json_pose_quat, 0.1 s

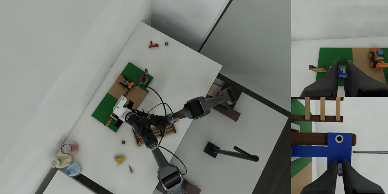R 466 65 104, 98 20 1, -1 1 100, 7. L 486 87 247, 71 -4 -70, -4 -100 1, 12. Camera 291 131 1440, 8 -14 -99, -86 -50 0
{"right": {"position": [0.466, 0.065, 0.104], "rotation": [0.451, 0.442, 0.548, 0.549], "gripper": 0.007}, "left": {"position": [0.486, 0.087, 0.247], "rotation": [0.012, 0.922, -0.019, 0.386], "gripper": 0.012}}

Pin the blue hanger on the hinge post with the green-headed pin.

{"right": {"rotation": [0.451, 0.441, 0.548, 0.549], "gripper": 0.000}, "left": {"position": [0.487, 0.088, 0.240], "rotation": [0.013, 0.922, -0.018, 0.386], "gripper": 0.000}}
